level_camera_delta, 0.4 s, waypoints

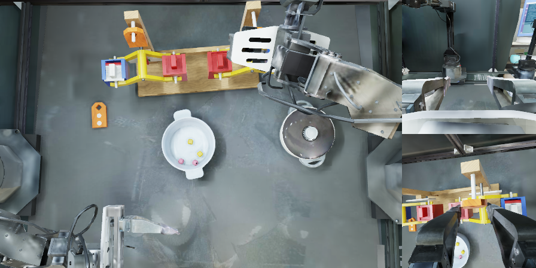R 85 605 233, -24 81 54, 96 26 3, 33. L -54 609 -123, 100 1 0, 0 0 -100, 54. Camera 857, -1 99 12, 100 1 0

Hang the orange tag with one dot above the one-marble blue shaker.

R499502510500500500467 L500500500500500500501
